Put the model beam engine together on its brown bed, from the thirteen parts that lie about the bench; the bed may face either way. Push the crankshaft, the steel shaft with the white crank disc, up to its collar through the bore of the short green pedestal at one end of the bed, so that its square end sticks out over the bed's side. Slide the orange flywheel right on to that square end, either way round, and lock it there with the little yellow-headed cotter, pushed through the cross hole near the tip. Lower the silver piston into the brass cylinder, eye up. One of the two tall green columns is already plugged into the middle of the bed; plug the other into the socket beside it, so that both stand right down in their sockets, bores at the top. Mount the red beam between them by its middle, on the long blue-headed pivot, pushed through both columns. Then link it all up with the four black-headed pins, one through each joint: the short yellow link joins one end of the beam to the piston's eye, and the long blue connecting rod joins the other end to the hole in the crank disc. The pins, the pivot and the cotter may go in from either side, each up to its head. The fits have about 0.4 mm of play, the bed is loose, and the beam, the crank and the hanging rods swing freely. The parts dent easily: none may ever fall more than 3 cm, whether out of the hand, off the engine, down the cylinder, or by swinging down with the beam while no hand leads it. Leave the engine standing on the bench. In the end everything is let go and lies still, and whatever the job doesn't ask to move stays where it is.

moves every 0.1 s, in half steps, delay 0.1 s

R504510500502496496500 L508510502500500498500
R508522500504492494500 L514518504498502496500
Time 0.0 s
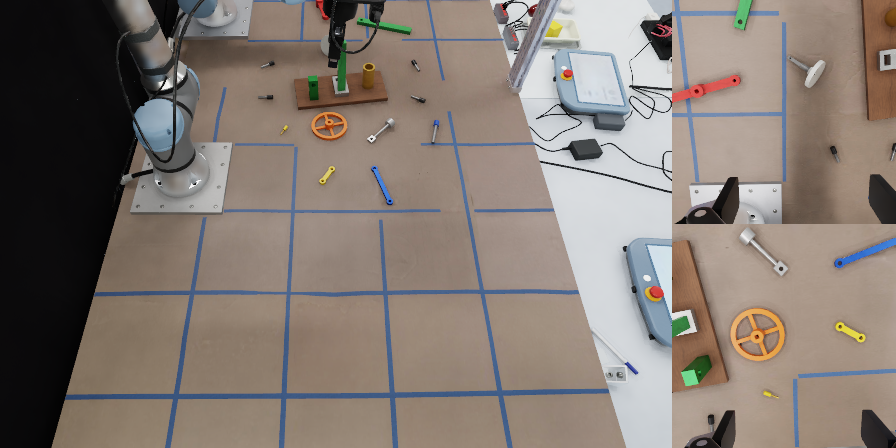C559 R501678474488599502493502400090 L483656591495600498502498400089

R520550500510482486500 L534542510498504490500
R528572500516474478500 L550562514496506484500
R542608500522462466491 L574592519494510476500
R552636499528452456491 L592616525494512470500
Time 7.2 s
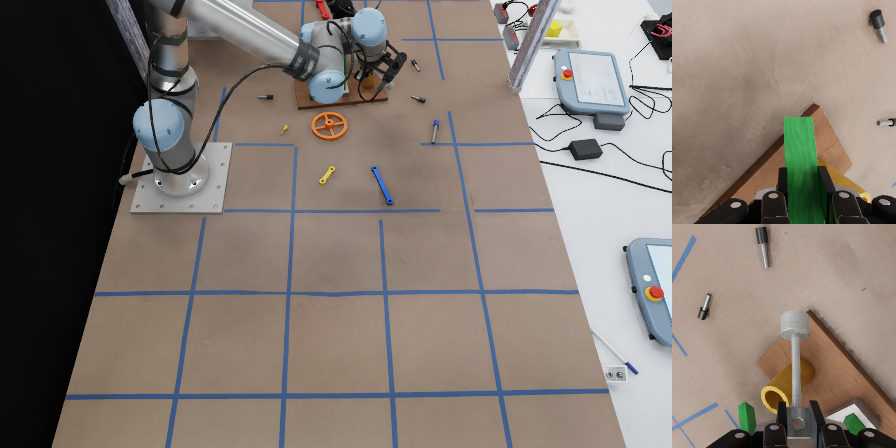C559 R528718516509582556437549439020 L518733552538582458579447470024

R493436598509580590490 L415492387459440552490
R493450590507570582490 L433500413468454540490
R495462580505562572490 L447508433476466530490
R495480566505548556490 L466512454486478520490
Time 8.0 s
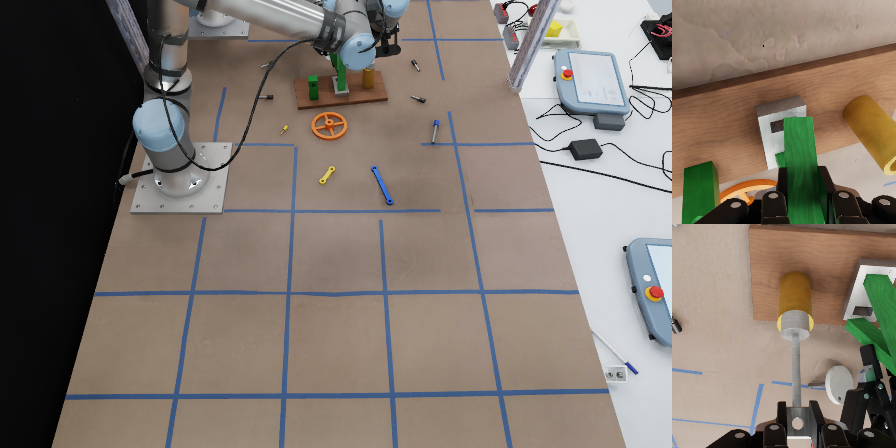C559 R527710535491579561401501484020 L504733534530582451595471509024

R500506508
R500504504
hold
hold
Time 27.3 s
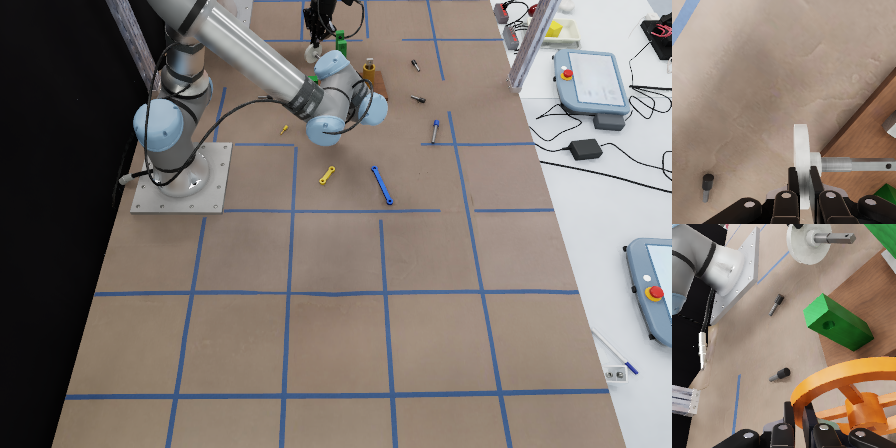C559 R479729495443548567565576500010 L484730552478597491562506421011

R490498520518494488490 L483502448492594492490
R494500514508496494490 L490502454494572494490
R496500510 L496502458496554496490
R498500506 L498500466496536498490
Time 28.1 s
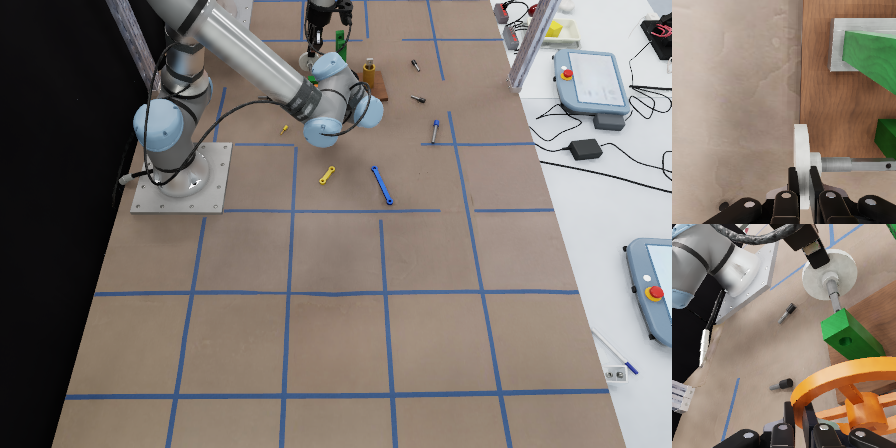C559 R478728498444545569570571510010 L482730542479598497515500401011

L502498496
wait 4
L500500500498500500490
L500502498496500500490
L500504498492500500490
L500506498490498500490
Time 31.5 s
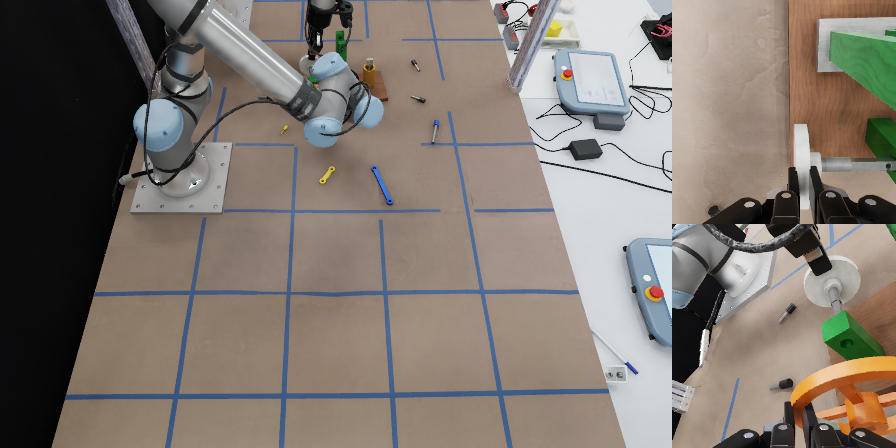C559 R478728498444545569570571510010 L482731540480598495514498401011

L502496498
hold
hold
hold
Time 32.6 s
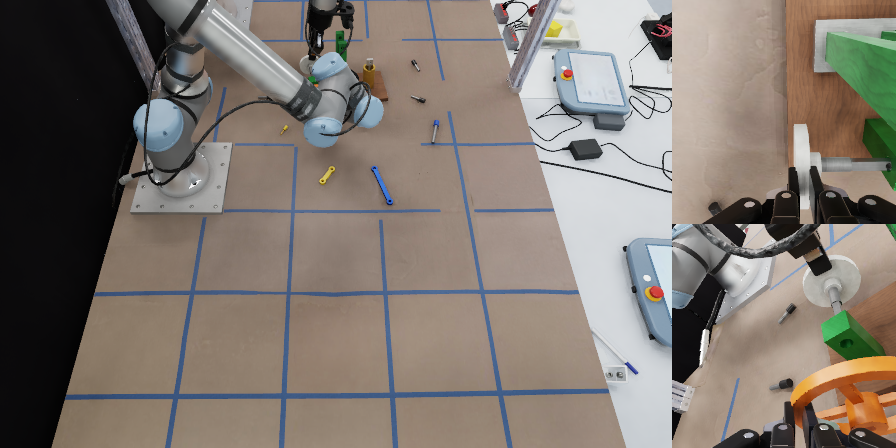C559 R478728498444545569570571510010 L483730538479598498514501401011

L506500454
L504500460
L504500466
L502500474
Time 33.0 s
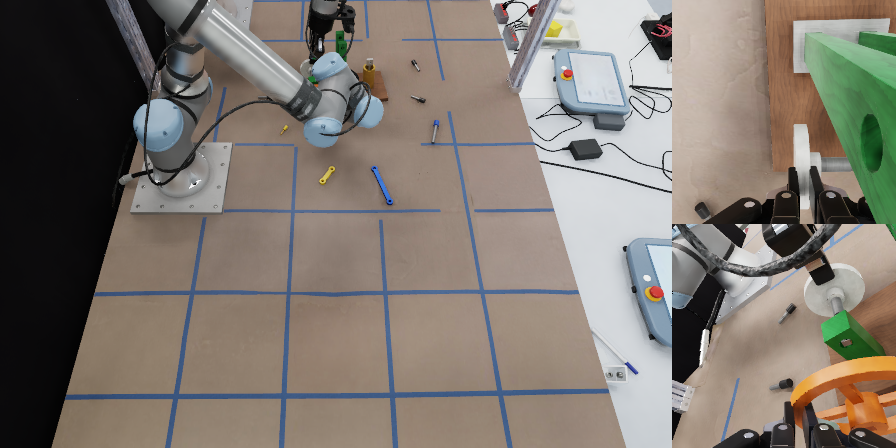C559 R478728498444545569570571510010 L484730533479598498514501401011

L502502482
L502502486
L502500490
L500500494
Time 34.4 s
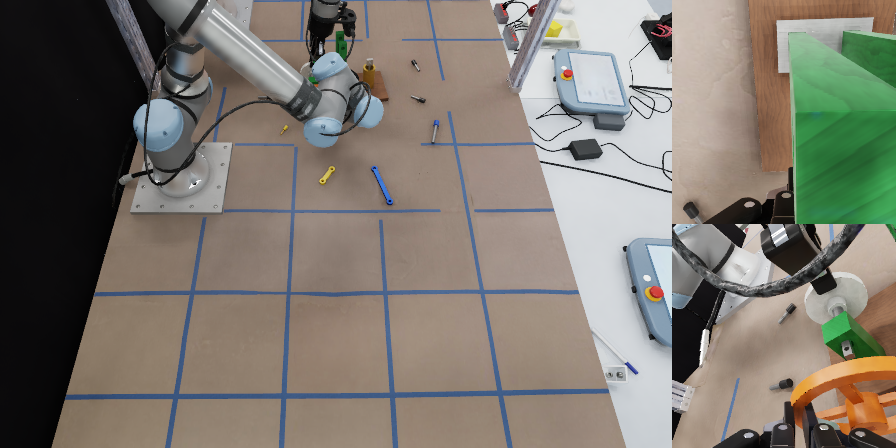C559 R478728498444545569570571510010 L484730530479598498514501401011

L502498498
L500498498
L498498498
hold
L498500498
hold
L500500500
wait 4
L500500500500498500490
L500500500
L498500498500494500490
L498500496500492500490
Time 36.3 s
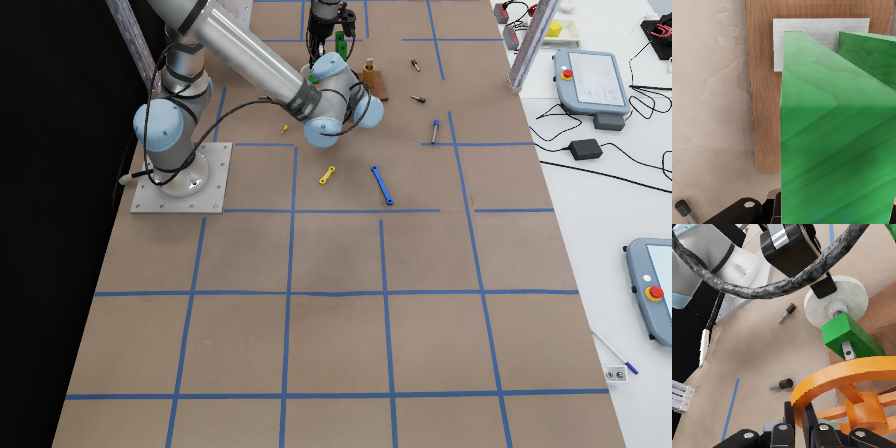C559 R478728498444545569570571510010 L484730529479598496517500401011

L504498492504504500490
L502498490506502500490
L500500490504496500490
L500500492502494500490
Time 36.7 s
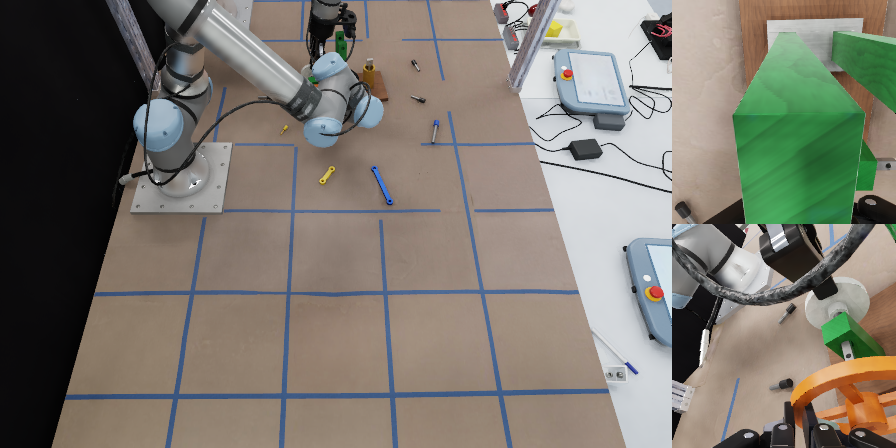C559 R478728498444545569570571510010 L484730528479598497515501401011

L500502492498496500490
L502502494494500500490
L502502492496504500490
L504502492500508500490
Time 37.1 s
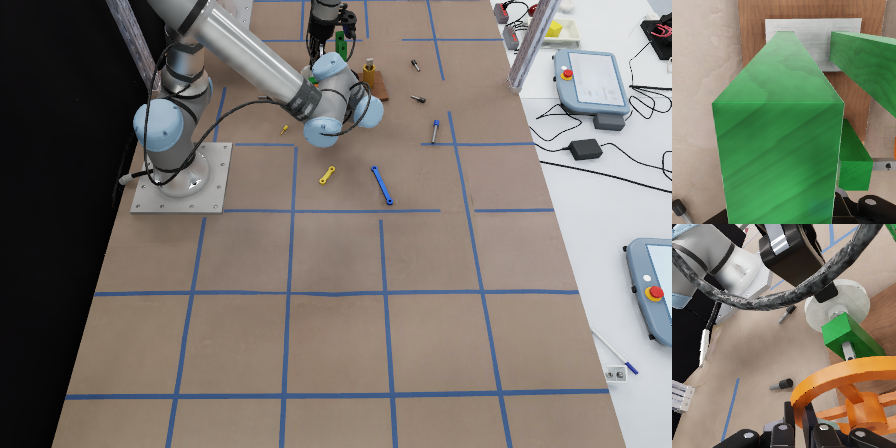C559 R478728498444545569570571510010 L484730527479598497517500401011

L502500492504504500490
L502498490506500502490
L500500492504496500490
L500500492502494500490
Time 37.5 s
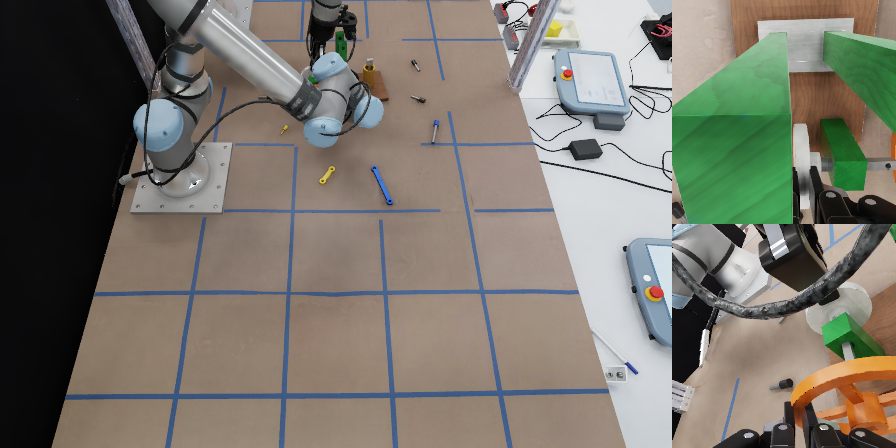C559 R478728498444545569570571510010 L484730526479598497515501401011

L500502494498496500490
L502502494494500498490
L502502492496504500490
L504502492500508500490
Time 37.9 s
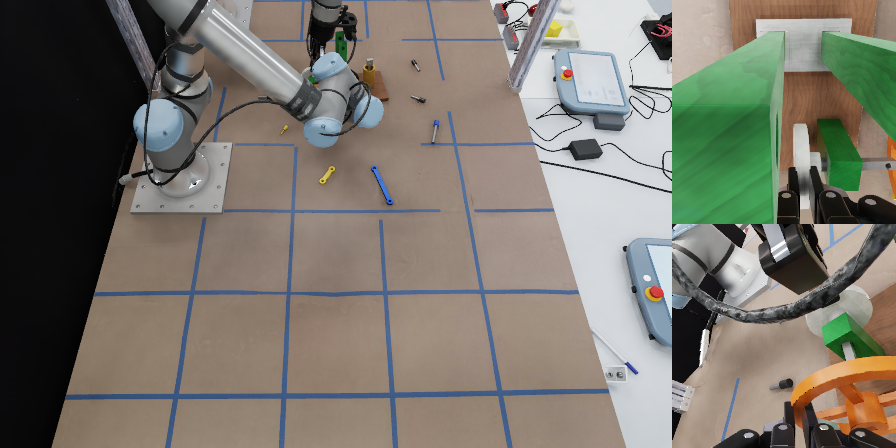C559 R478728498444545569570571510010 L485730525479598497517500401011

L502500492504504500490
L502498490506500502490
L500500494
L500500496500498500490
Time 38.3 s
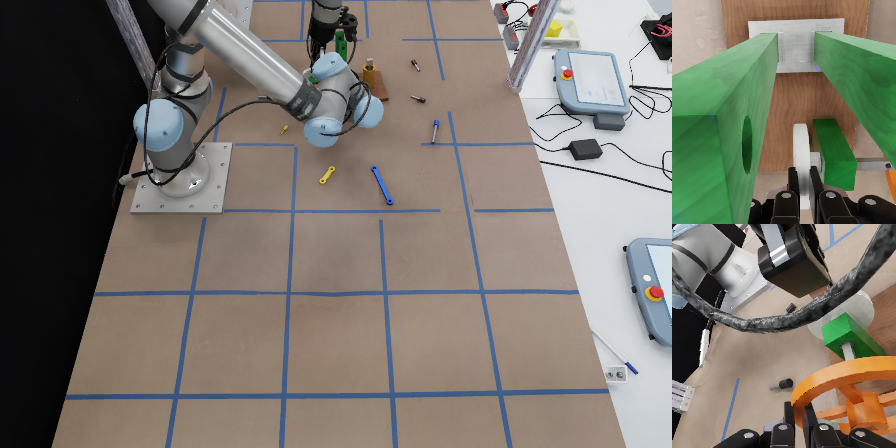C559 R478728498444545569570571510010 L485730524479598497515501401011

hold
hold
hold
hold
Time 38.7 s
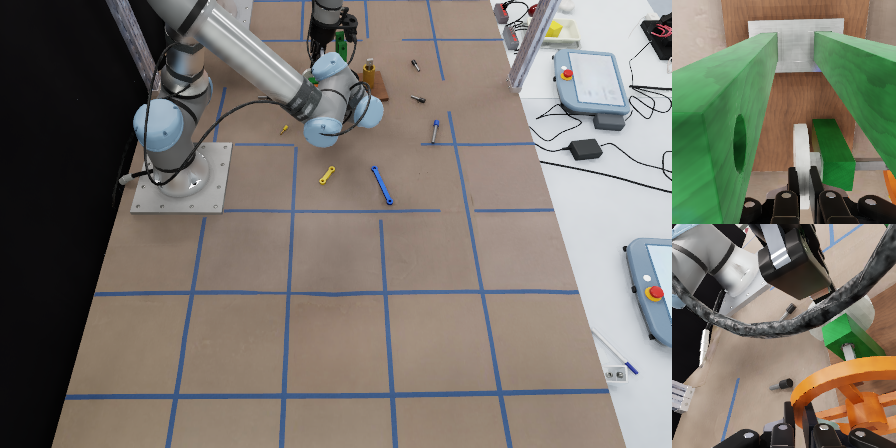C559 R478728498444545569570571510010 L485730523479598497516501401011

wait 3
R500500500504498502490
R502500502508496504490
R504502502516488506490
R506502504522482508490
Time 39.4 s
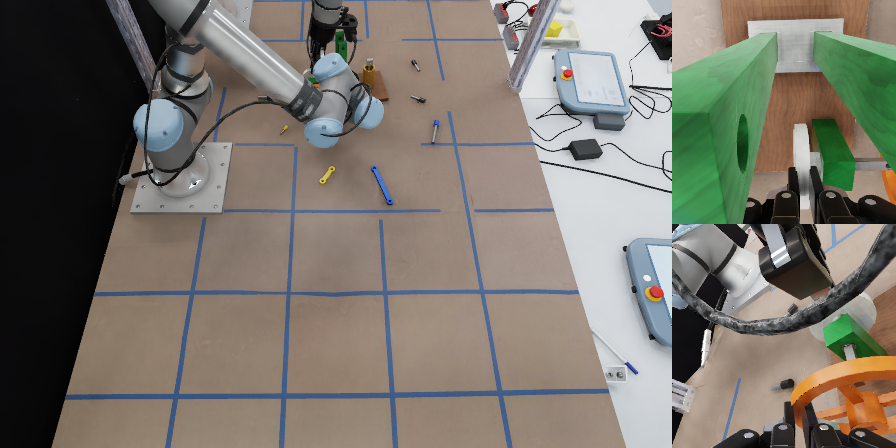C559 R478728498443544570569571512010 L485730523479598497516500401011

R506502504524482508490
R506502504522482508490
R504502506516488506490
R502502506510492504490
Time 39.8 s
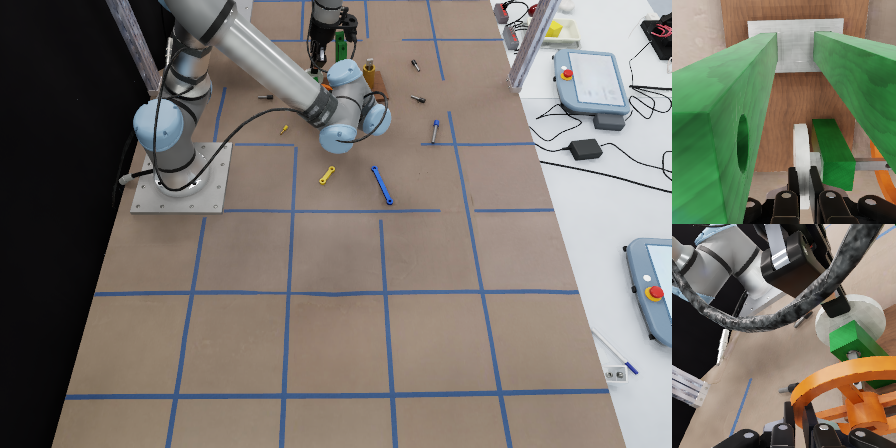C559 R479729499437535569566572523010 L485730523479598497516500401011

R502500506504496502490
R500500506
R500498504
R500498504
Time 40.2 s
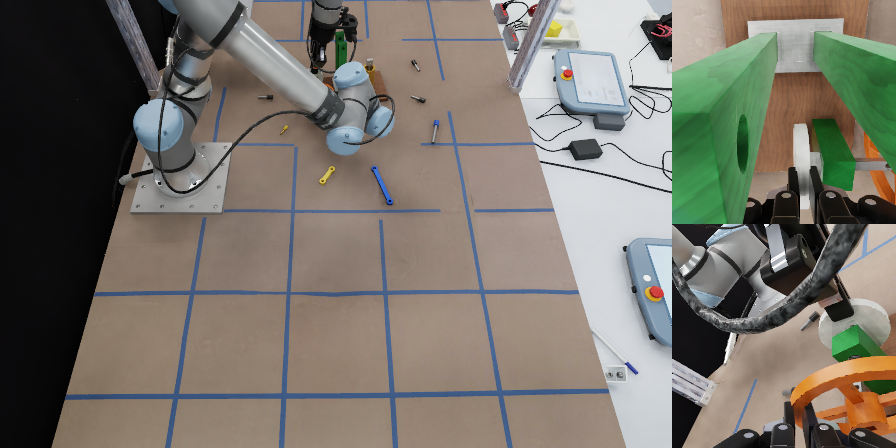C559 R479729499435532569564572527010 L485730523479598497516500401011

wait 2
R498498502
R496498502
R496498502
R496498502
R498496502
R500496502
R500496502
R500496504
R498496504
R498498504498502500490
R496498506494504498490
R496498508488508498490
R496498510486510496490
R498498512482512496490
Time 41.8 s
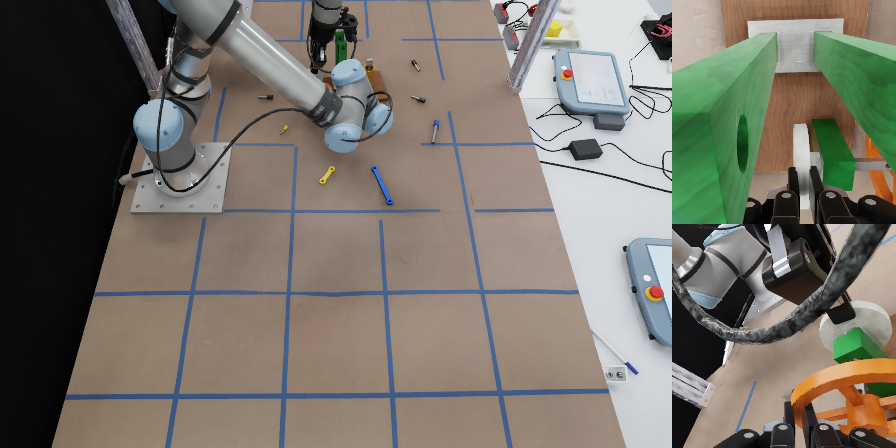C559 R478728500436534569565572524010 L485730523479598497516500401011

R498498512482512496490
R498498512482512496490
R498498510486510498490
R498498508490506498490
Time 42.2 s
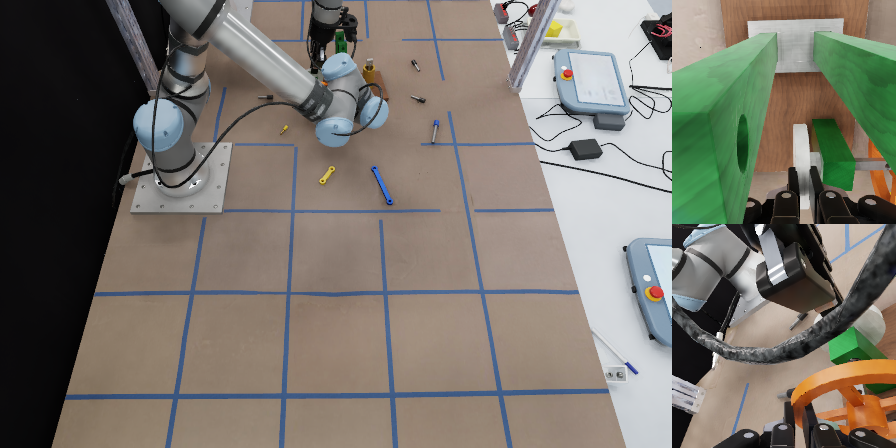C559 R478728501440540569567573516010 L485730523479598497516500401011

R498498506494504500490
R500500504
hold
hold
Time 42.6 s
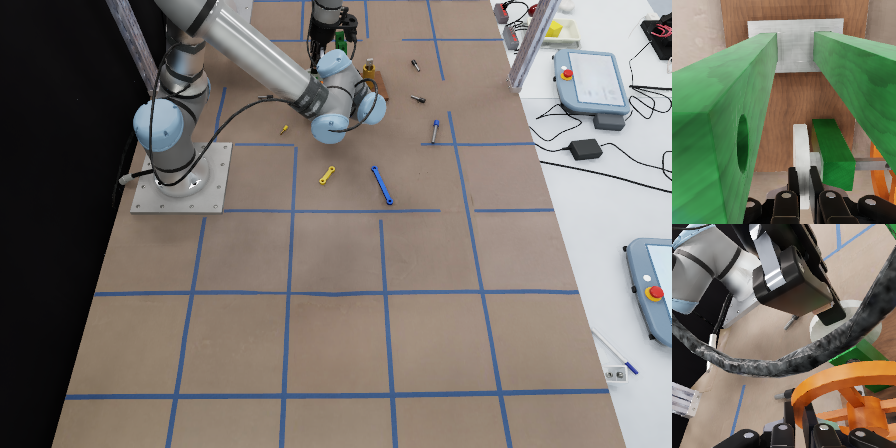C559 R478728502441542569567573512010 L485730523479598497516500401011

hold
R500500498
R500500496
R502500492
R502500490
R500500490
R500500494
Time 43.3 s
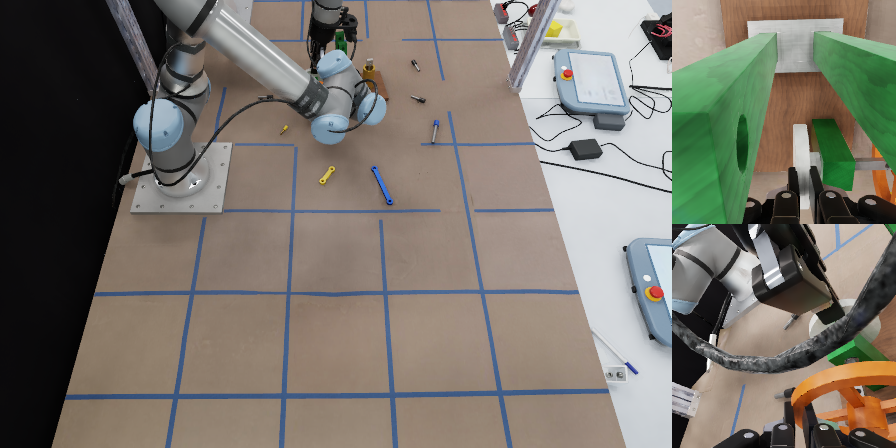C559 R478728501441542569567573512010 L485730523479598497516500401011

R500500496
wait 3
R502500498506496500490
R502502496510492500490
R504504492522484500490
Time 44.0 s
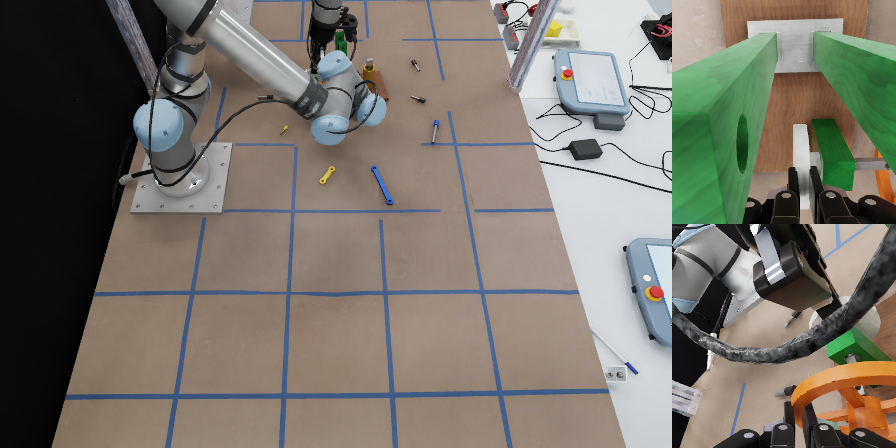C559 R478728501441542569567573513010 L485730523479598497516500401011

R506508488530478500490
R506508488532476500490
R506508488530478500490
R504506494522484500490
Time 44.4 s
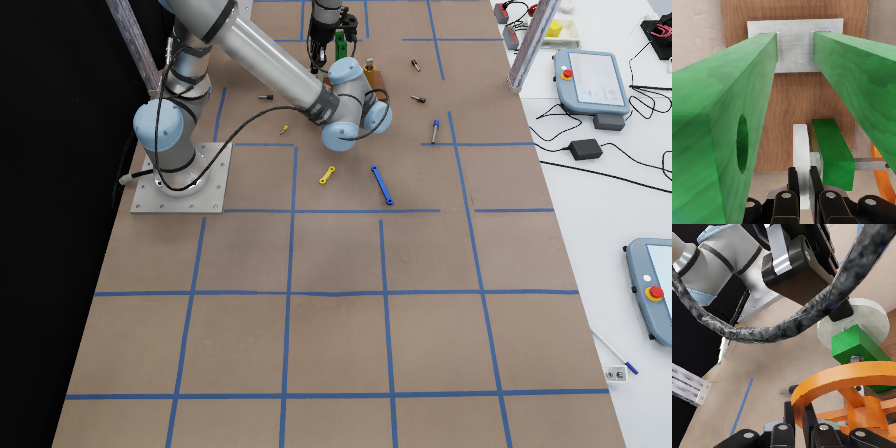C559 R478728499436535568566571525010 L485730523479598497516500401011

R502504500514490500490
R500502504508494500490
R500500506
R498500504
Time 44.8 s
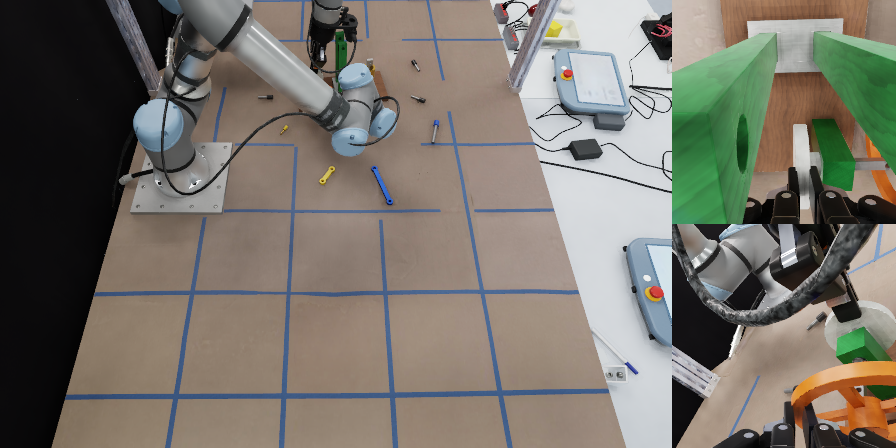C559 R479729499432530567564569534010 L485730523479598497516500401011

R498500504
R498500502
R498500502
R498498502
R500496502
R500496502
R500494502
R498496502
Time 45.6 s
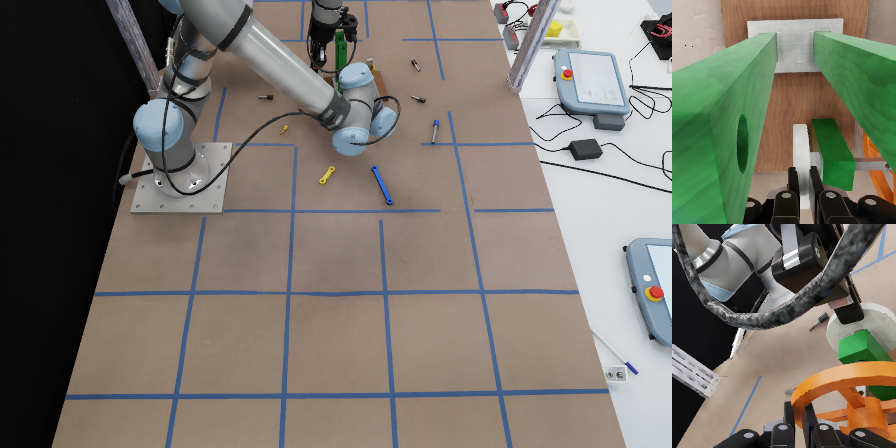C559 R478729499432530567564569535010 L485730523479598497516500401011

R496498502
R498498502
hold
R500498502498502498490
R500498502496502498490
R500496506492506498490
R500496506488508498490
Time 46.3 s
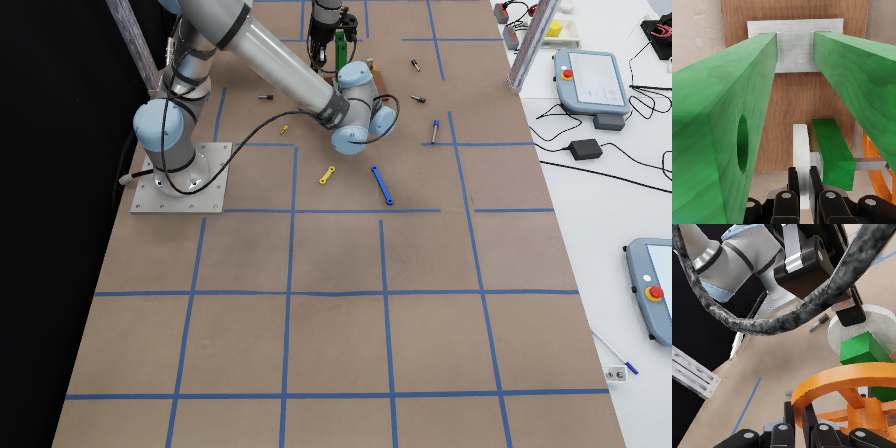C559 R478728500432530567564569534010 L485730523479598497516500401011

R498498508484510498490
R498498510482510496490
R498498510482512496490
R498498510482512496490
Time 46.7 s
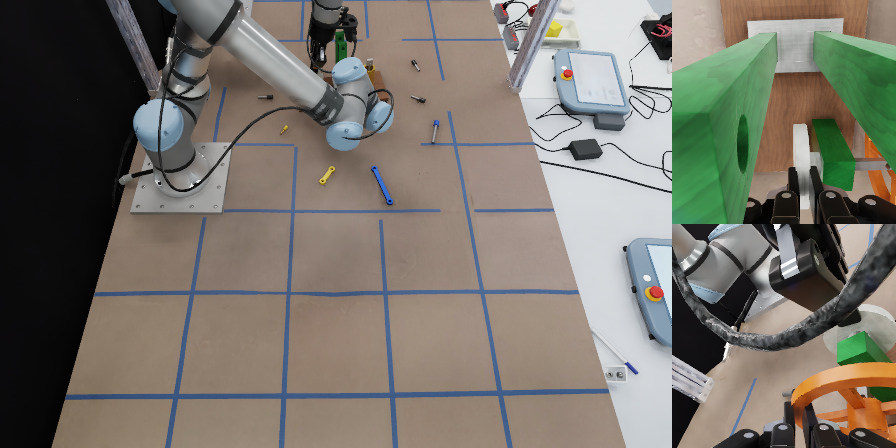C559 R478728501435535567566570528010 L485730523479598497516500401011

R498500508486510498490
R500500506490506498490
R500500504494504498490
hold
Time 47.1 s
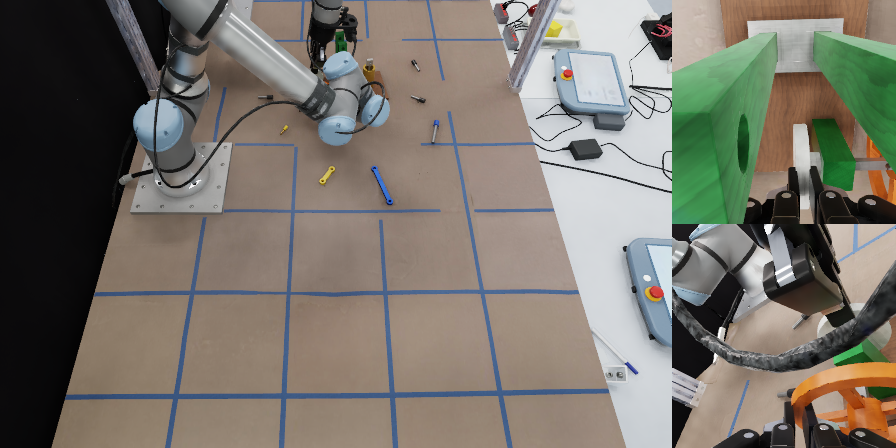C559 R478728502438539568567571521010 L485730523479598497516500401011

hold
hold
hold
hold
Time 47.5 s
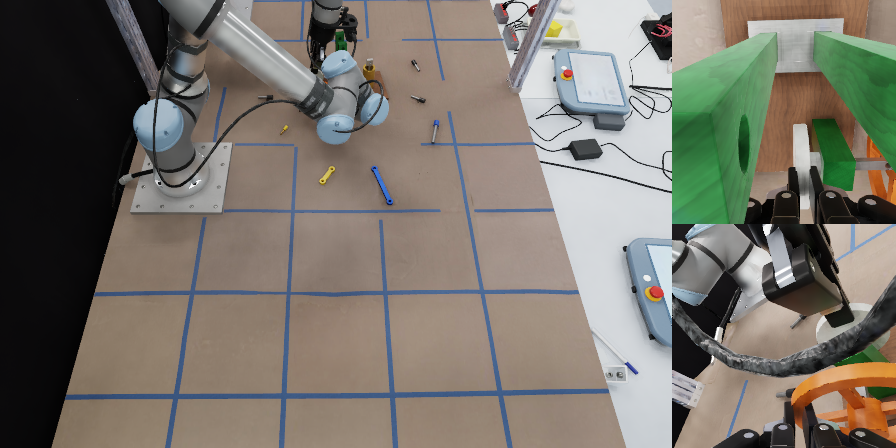C559 R478728502438540568568571520010 L485730523479598497516500401011

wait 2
R500498502502498500490
R500498506
R498498510
R498500516
R498500518
R498500518
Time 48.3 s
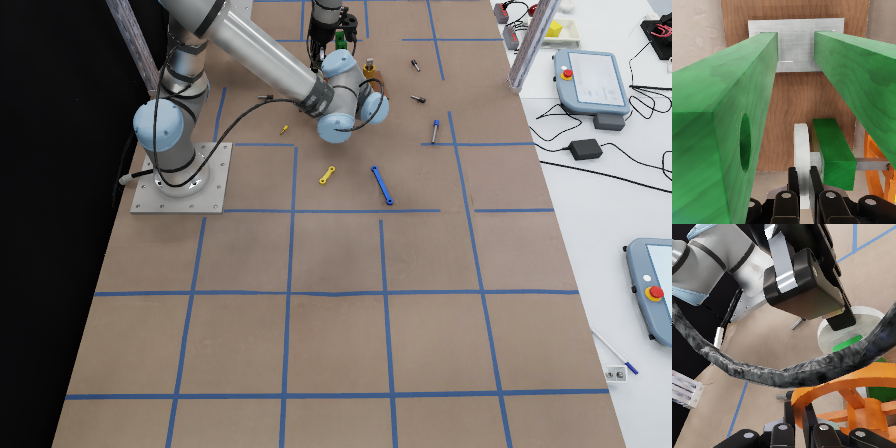C559 R477728503438540567568570521010 L485730524479598497516500401011

R498500518
R498500518
R498500516
R498500514
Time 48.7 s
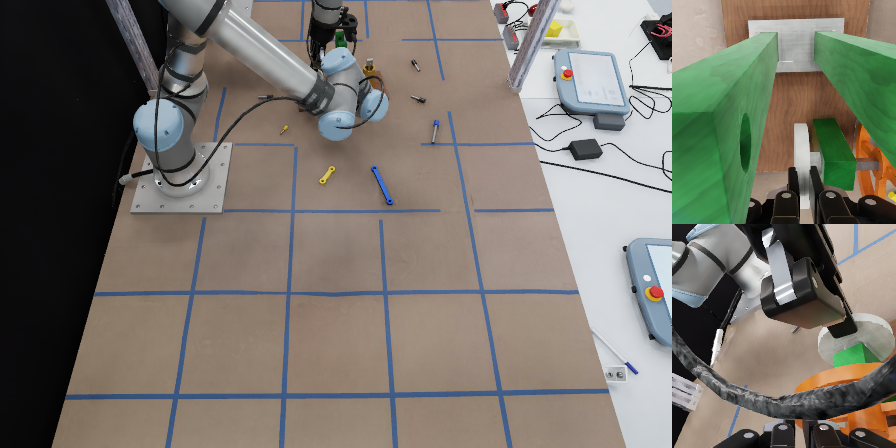C559 R477728505438540567568570521010 L485730524479598497516500401011

R498500514
R498500514
R498500512
R498500512
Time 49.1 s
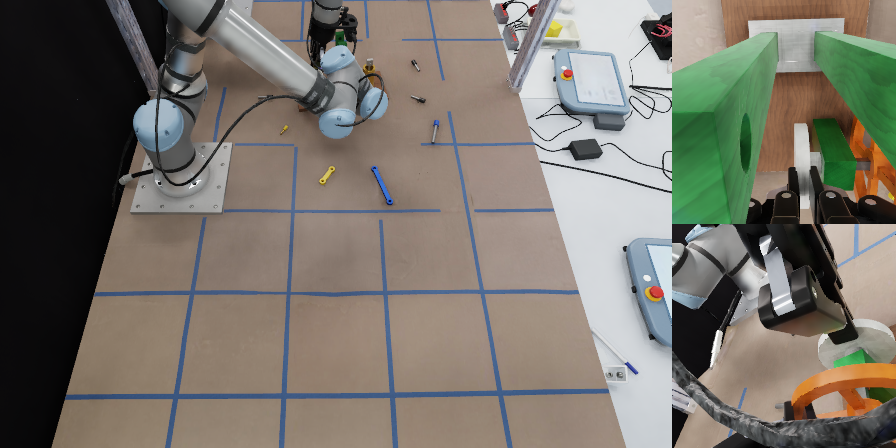C559 R477728507438540567568570521010 L485730524479598497516500401011

R498500510
R498500510
R498500508
R498500508
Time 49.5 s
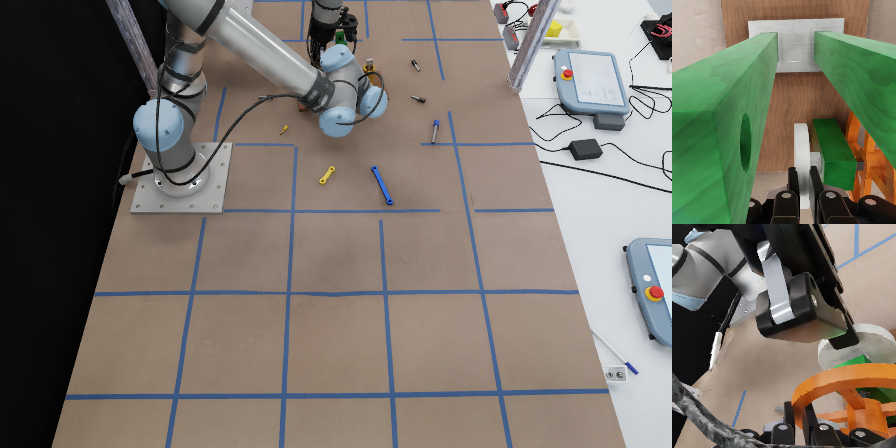C559 R477728508438540567568570521010 L485730524479598497516500401011

R498500508
R498500508
R498500508
R498500508
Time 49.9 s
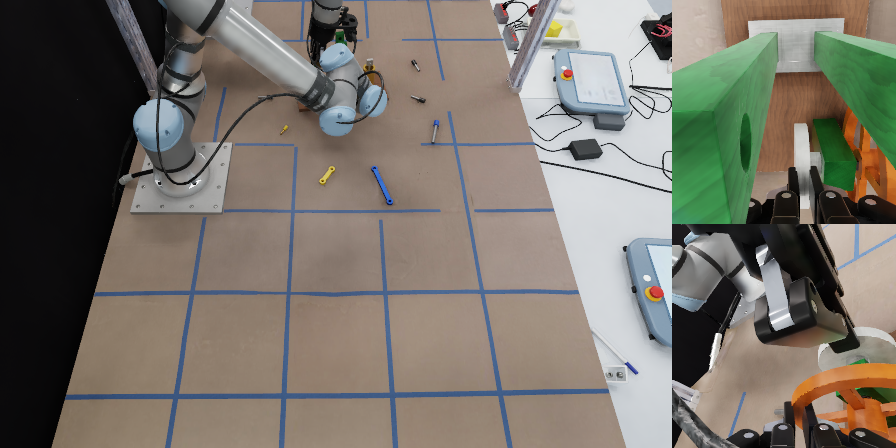C559 R477728509438540567568570521010 L485730524479598497516500401011

R498500508
R498500508
R498500506
R498500506
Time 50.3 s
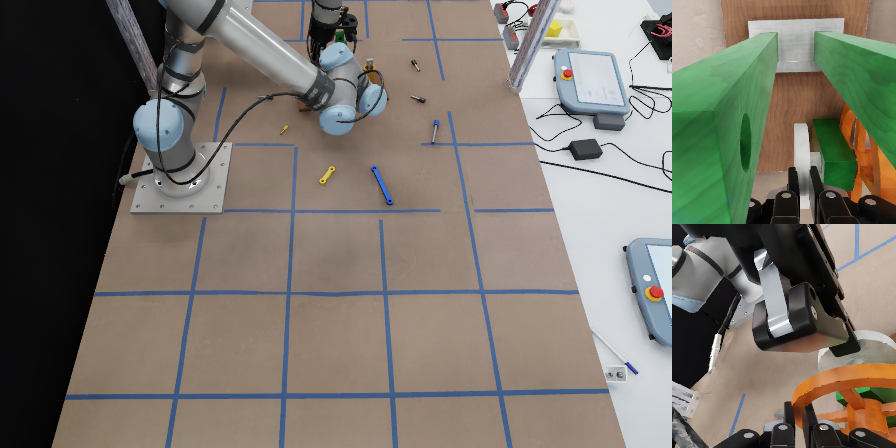C559 R476728510438540567568570521010 L485730524479598497516500401011

hold
hold
hold
R500500500500500500514
R500500500500500500512
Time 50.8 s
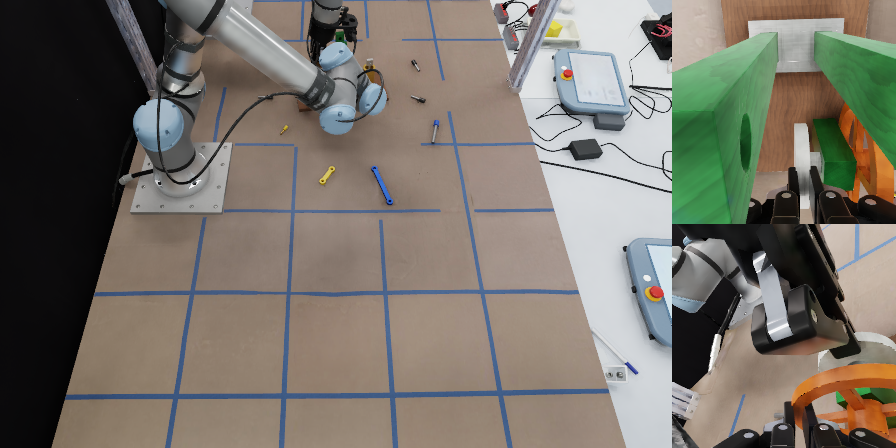C559 R476728511438540567568571521010 L485730524479598497516500401011

R500500500500500500512
R500500500500500500512
R498500500500500500505
hold
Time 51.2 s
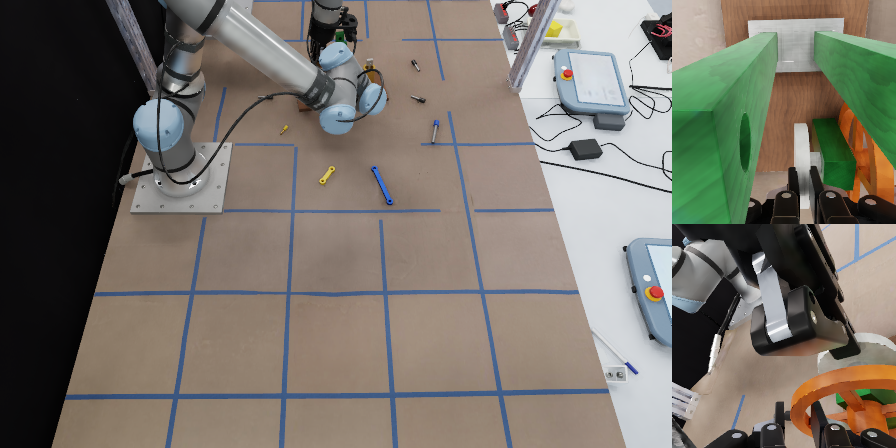C559 R476728511438540567568570521023 L485730523479598497516500401011

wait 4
R504498496
R510494492
R518488480500498498500
R528484472
R530480460504492488500
R532478454508486480500
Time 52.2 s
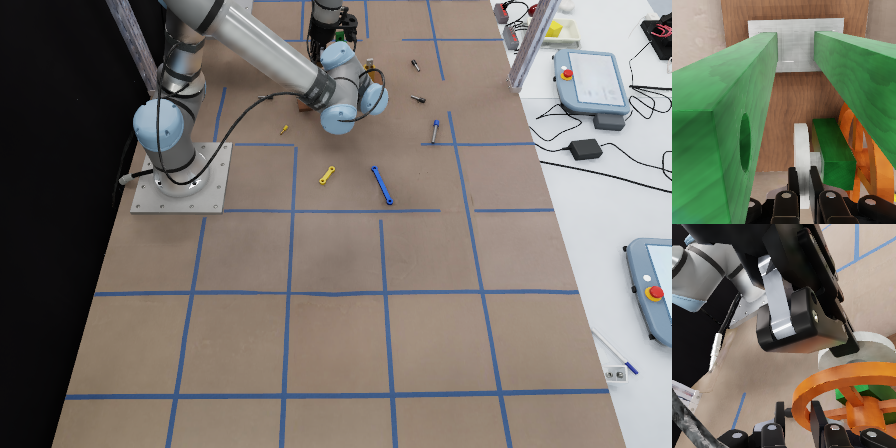C559 R478727509438540567568570521022 L485730523479598497516500401011

R523480448512474464500
R517480446516466450500
R503486448519454434500
R494492450523444420500
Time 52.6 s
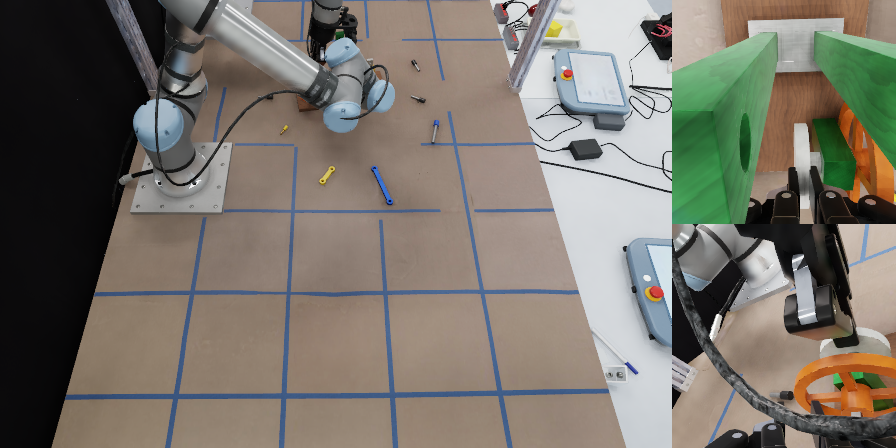C559 R480724503437546563574560531022 L485730523479598497516500401011

R484498454527432416500
R478504454527424414500
R474512456527416418500
R474516454525410420500
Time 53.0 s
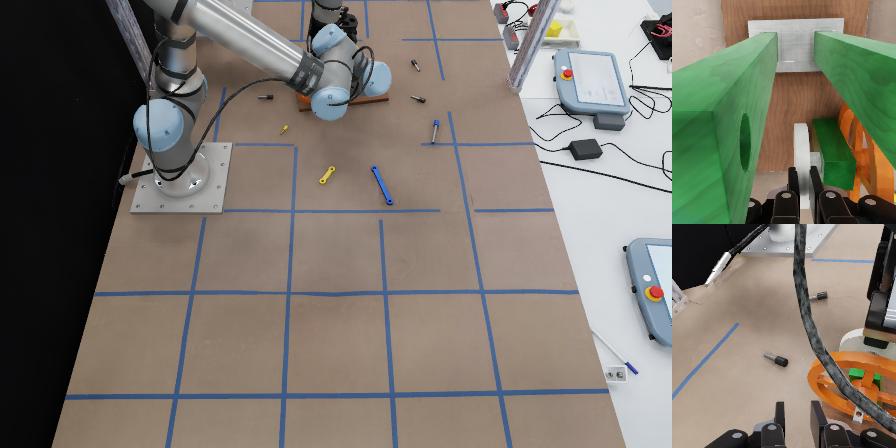C559 R479724497441561553578528556022 L485730523479598497516500401011

R474522454523404426500
R474524452519398428500
R474526452517396430505
R474526452515394432505
